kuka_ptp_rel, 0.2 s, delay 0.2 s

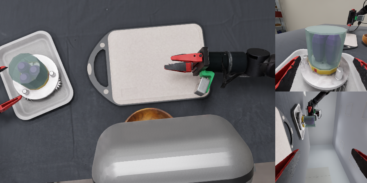R joints 2 132 -78 102 -35 130, 376 -82 155, 8 99 9, 0 -9 100, 91. L joints 7 115 -106 -108 64 145, 380 374 90, 41 -91 -5, -91 -41 0, 91. Camera 154 39 1038, 17 -2 -99, -12 -99 0

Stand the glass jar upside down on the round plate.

R: GRIP(90.9)
L: PTP_REL {A1 -0.15, A2 -0.72, A3 -0.18, A4 0.18, A5 0.88, A6 -0.45}
L: GRIP(91.0)
